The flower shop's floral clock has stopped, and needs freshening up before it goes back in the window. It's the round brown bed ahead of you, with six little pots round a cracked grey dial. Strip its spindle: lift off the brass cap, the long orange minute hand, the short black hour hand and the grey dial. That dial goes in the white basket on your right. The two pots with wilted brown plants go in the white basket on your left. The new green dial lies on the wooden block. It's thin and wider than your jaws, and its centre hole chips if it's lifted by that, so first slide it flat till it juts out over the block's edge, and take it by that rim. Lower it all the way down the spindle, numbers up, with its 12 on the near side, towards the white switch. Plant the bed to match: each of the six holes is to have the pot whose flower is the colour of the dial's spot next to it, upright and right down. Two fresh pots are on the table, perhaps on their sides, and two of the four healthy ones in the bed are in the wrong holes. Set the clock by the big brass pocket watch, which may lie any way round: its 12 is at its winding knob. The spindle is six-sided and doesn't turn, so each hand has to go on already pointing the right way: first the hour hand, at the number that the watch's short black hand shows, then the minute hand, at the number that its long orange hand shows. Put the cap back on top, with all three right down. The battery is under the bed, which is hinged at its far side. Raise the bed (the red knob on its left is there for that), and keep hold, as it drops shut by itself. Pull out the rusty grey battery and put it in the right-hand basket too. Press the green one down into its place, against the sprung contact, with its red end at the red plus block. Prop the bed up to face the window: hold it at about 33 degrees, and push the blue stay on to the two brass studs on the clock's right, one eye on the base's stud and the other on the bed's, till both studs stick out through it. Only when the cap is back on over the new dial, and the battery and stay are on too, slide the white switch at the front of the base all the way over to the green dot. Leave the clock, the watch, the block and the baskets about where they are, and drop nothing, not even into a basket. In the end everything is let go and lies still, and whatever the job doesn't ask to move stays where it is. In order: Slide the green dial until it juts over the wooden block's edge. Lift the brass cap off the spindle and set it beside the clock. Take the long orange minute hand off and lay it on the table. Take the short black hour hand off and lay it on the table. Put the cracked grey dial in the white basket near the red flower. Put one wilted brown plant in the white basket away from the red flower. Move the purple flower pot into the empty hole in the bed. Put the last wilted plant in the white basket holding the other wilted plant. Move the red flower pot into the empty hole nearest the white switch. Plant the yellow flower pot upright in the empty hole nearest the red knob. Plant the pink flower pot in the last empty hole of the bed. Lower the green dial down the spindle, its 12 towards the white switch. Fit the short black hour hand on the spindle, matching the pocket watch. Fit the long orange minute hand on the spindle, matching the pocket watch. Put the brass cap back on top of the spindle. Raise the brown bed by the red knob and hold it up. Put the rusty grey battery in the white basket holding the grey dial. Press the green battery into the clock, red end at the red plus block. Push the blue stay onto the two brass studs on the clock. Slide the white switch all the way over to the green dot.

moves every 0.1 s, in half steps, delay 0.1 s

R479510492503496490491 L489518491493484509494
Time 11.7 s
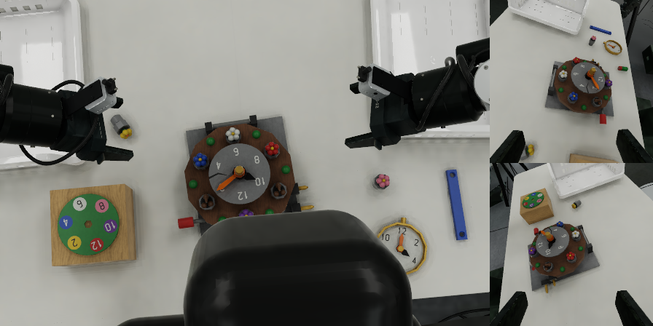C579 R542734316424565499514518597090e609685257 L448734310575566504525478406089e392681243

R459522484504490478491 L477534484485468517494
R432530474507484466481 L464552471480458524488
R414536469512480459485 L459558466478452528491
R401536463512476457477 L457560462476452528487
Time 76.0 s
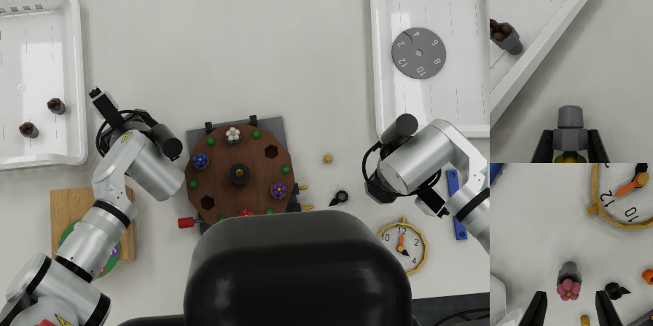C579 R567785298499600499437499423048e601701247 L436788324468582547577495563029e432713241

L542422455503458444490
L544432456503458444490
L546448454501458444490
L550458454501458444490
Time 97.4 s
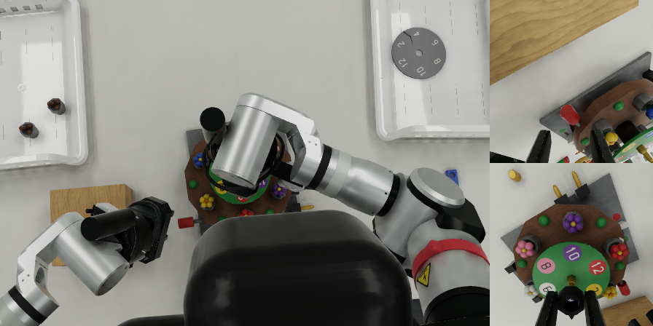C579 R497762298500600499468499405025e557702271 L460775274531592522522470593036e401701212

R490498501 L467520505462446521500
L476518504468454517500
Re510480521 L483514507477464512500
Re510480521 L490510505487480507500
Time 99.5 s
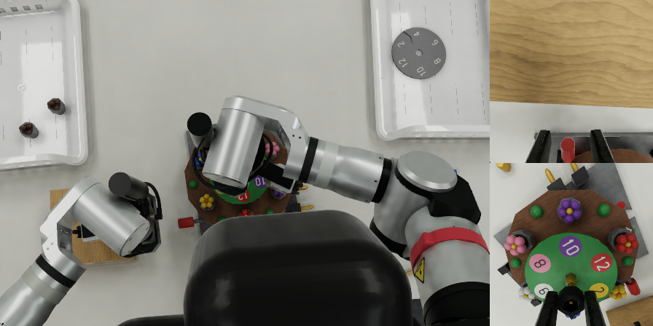C579 R495767299500600500465500406025e555697276 L453780274510599503483499599036e410708220

R500520498
R500520496
R500518496
R502518498
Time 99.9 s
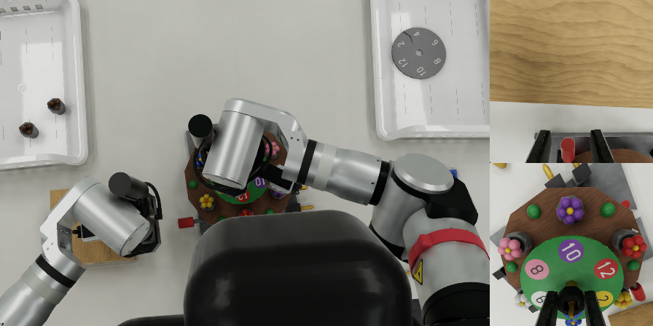C579 R495770299500600500465500406025e554698275 L453780274510599503483499599036e410708220

R502514498e502496504
R500510500e501494506
hold
hold
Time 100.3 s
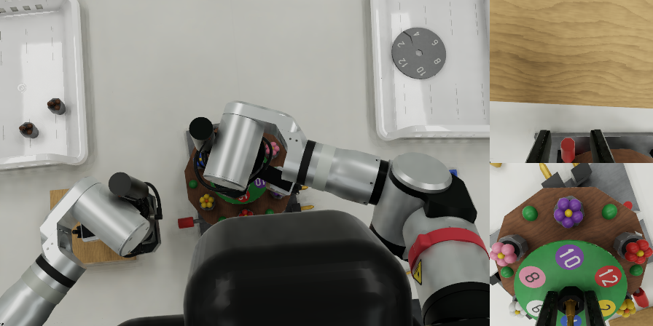C579 R495772299500600499465500406025e554697275 L453780274510599503483499599036e410708220

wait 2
R500502500500500500514
R500502500500500500511
R500500500500500500508
hold
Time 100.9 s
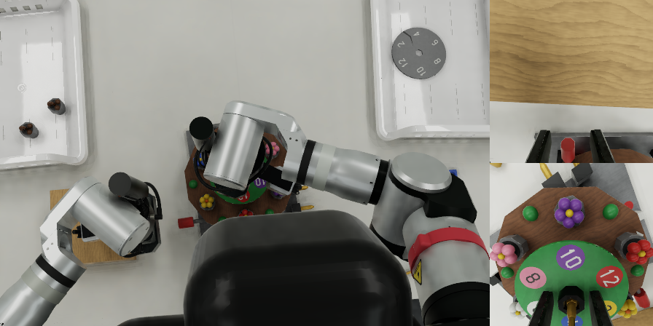C579 R495773299500600499465500407035e554697276 L453780274510599503483499599036e410708220

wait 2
R500476498
R500450498
R508436501502488502500
R518436498502478502500
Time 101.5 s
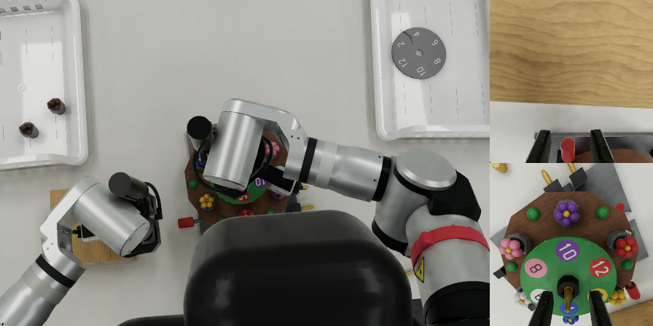C579 R495766298500600499467499406035e556696277 L453780274510599503483499599036e410708220

R541460487500458500500
R556484481500438500500
R568506476502434498500
R568516474502436500500
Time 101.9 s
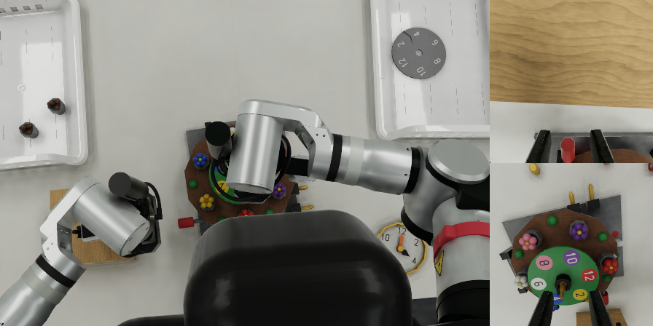C579 R503759294500600500504500400035e566692279 L453780274510599503483499599036e410708220

R569524470500436498500
R569528470498436498500
R567532472498434498505
R569536472500436498505
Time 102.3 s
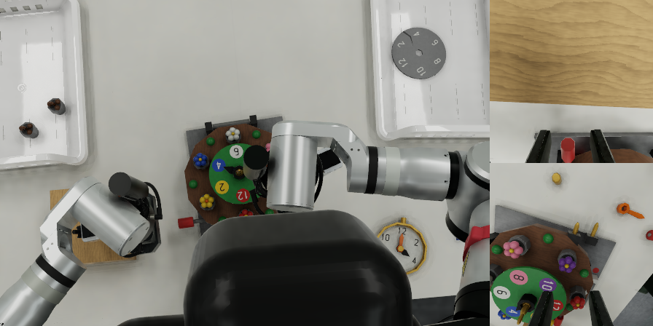C579 R516764288500600500553500415036e579690278 L453780274510599503483499599036e410708220

R569542472500436500500
R569546470500434500500
R569552470500436498500
R569558470500436498500
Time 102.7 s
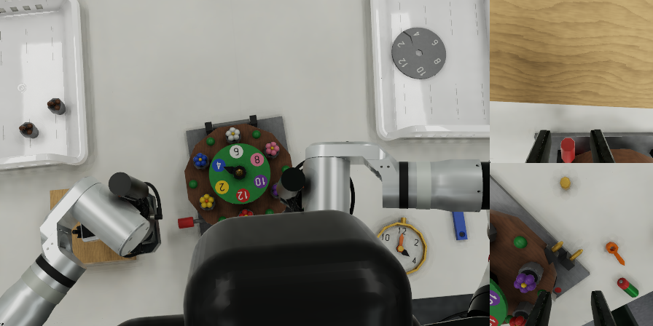C579 R528773283499600500588501452039e589687275 L453780274510599503483499599036e410708220

R569566472500436498500
R569574472500438496500
R556564475498452498500e518516473
R544550480498464498500e514516477
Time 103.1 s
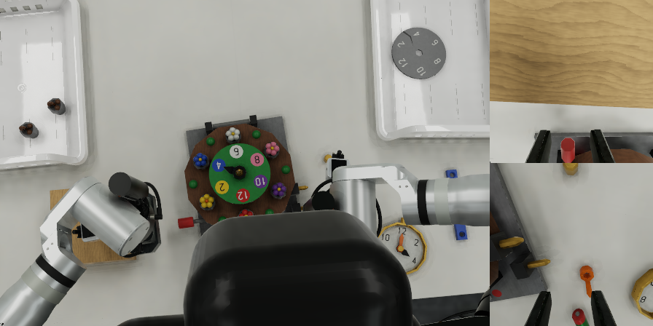C579 R541786277499600500600501499039e594687271 L453780274510599503483499599036e410708220

R523526490500484498500
R508508495
hold
hold
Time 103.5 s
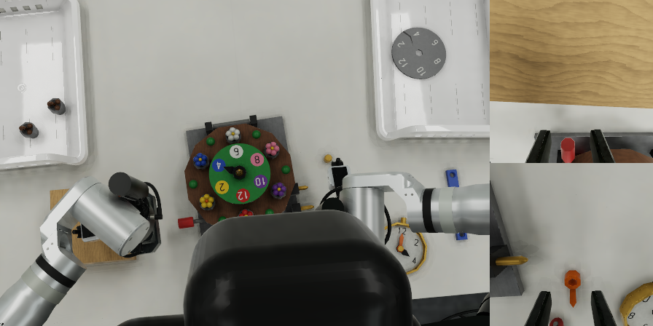C579 R545791275500600500599500510039e596689269 L453780274510599503483499599036e410708220

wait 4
R502516500
R502532500
R500534498
R498530498
R498520498
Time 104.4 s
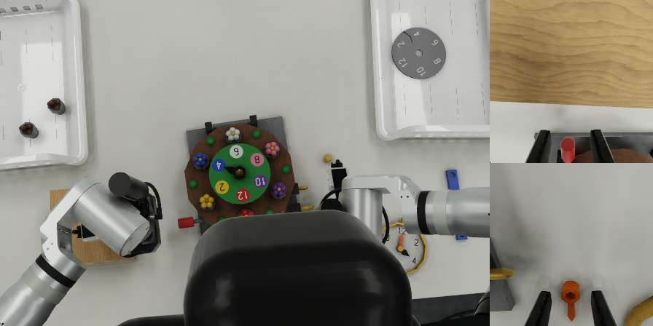C579 R545797276501600500600499510039e594691268 L453780274510599503483499599036e410708220

R498512498
R498506500500500502460
R500502500500500502460
R502500500500500500476
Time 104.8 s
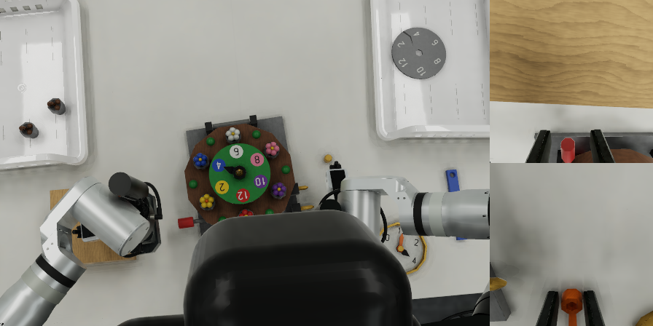C579 R545799275500600500600500510022e593693267 L453780274510599503483499599036e410708220

R502500500500500500481
R502500500500500500481
R502500500500500500481
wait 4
R498474500
R496448502
R468424519
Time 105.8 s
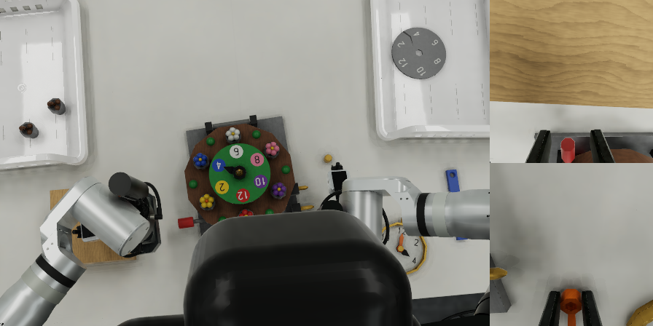C579 R545796274500600499600500510020e594691268 L453780274510599503483499599036e410708220

R445410531502498500490
R422408541
R416412545502496502490
R406420546502494504490
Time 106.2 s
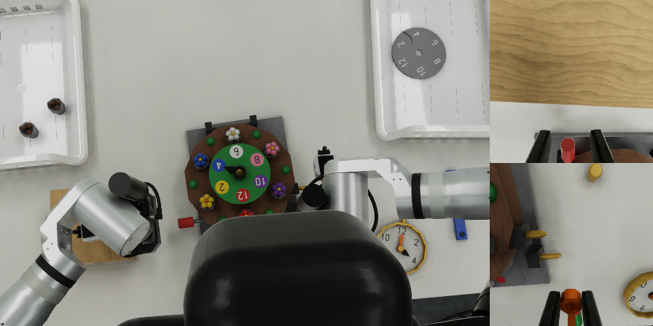C579 R535779280502600499599499510020e591686275 L453780274510599503483499599036e410708220

R402426548504494504490e435496535
R397436549502494502490e423502532
R392444547
R391460549502496502490
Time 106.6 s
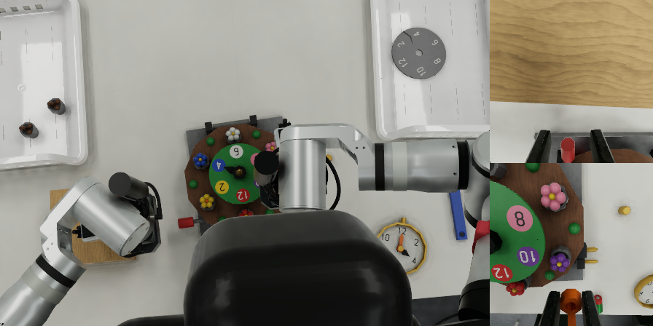C579 R516765289501600499599499513020e578684282 L453780274510599503483499599036e410708220

R394474547502494502490
R417490533
R436498525
R465500511
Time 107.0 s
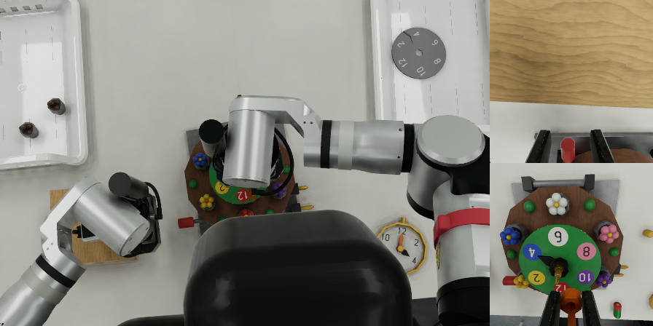C579 R499762297501600499599499516020e561683285 L453780274510599503483499599036e410708220

R484496503
R494496501
R496496502
R496496502
hold
